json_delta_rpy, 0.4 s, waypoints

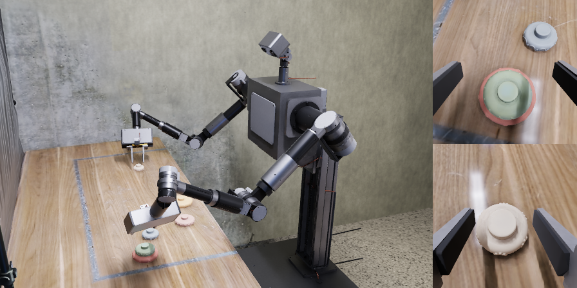R 629 -382 47, 13 69 -71, 98 -18 1, 44. L 739 357 106, 13 -69 -71, -98 -18 0, 70. Base. Head 0 46. Camera 932 1596 849, -32 -88 -34, -94 34 0

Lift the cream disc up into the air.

{"right": {"position": {"x": 0.3, "y": 3.4, "z": -8.4}, "rotation": {"roll": 0.0, "pitch": 0.1, "yaw": 0.0}, "grip": 0.51}, "left": {"grip": 0.84}, "head": {"pan": 0.0, "tilt": -0.1}}
